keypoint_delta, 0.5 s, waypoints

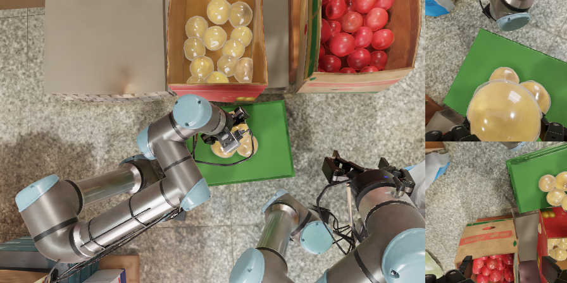R 235 691 12, 8 89 45, -99 1 16, 88. L -26 992 104, 27 96 -3, -80 20 -56, 76. Camera 1205, -9 99 7, 100 9 0

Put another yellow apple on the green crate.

R500500500504500499495500501 L522621416494488505452512408
